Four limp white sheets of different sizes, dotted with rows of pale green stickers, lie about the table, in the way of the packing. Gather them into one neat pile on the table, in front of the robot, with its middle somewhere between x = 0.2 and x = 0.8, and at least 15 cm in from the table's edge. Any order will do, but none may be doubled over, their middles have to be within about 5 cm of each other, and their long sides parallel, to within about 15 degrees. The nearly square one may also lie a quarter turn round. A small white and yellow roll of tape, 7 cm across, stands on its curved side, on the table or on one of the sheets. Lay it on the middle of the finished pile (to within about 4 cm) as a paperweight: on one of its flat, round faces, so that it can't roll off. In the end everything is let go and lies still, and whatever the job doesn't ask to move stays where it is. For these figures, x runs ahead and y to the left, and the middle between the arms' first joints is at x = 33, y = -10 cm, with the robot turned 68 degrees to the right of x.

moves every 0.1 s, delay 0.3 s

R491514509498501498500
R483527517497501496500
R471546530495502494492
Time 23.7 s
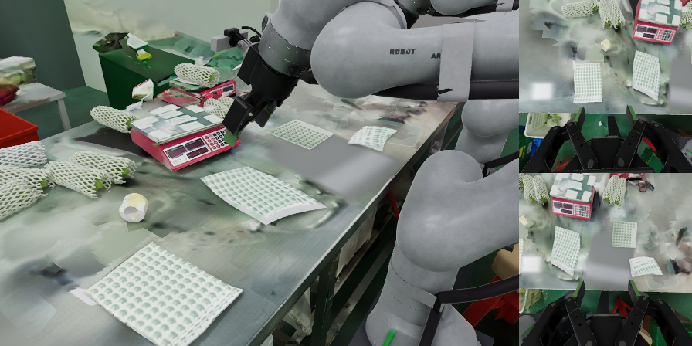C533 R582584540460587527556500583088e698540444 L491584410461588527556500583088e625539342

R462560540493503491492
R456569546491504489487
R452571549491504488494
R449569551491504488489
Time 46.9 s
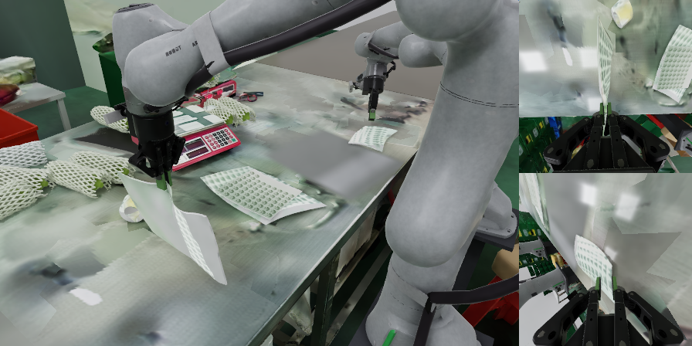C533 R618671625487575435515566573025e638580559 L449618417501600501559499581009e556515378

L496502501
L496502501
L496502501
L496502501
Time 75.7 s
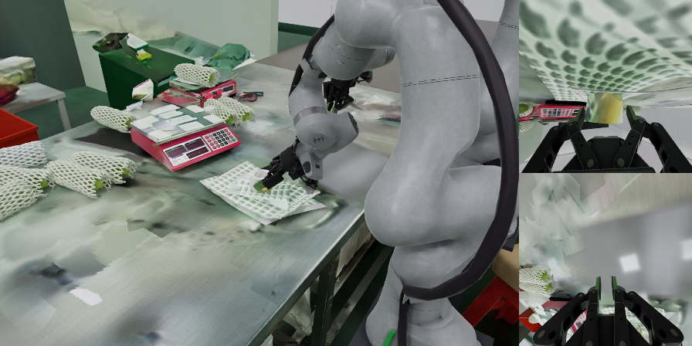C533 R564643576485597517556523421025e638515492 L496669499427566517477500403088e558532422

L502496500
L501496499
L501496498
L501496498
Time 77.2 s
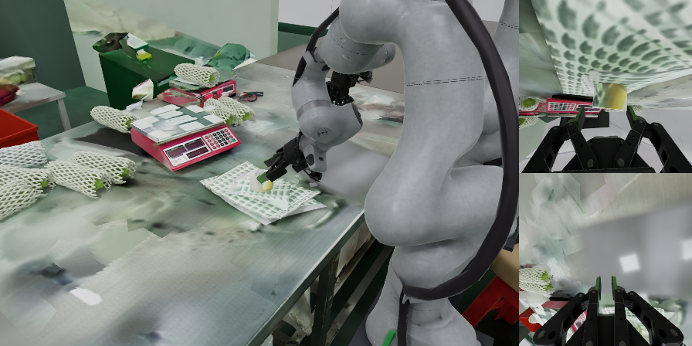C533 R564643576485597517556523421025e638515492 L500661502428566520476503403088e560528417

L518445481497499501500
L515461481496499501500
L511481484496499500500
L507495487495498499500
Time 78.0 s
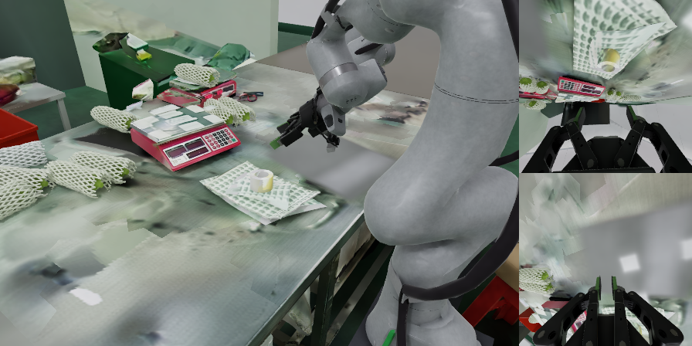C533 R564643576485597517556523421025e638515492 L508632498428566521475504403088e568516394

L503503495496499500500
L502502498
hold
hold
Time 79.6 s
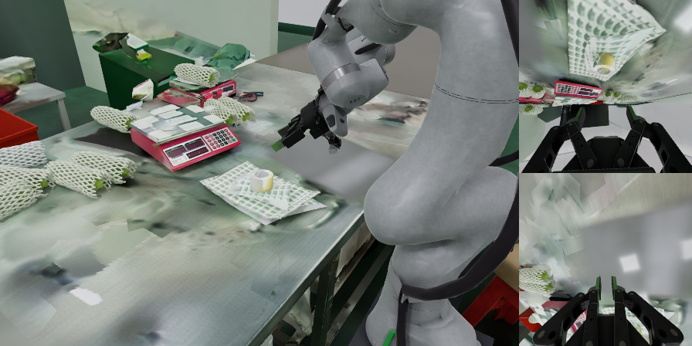C533 R564643576485597517556523421025e638515492 L509633496428567517477500403088e568516394

done
